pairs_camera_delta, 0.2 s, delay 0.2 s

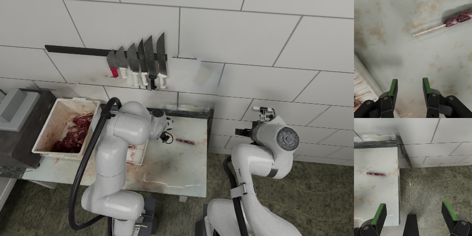R 340 68 902, 3 2 100, 100 9 -4, 91. L -118 155 1378, -3 54 84, 86 44 -25, 47. Camera 1356, 2 -52 -85

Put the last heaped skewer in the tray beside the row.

R: grip=+1 | L: position x=+59 y=-3 z=+13 rotation rx=-0.9 ry=+12.2 rz=+19.7 grip=-1
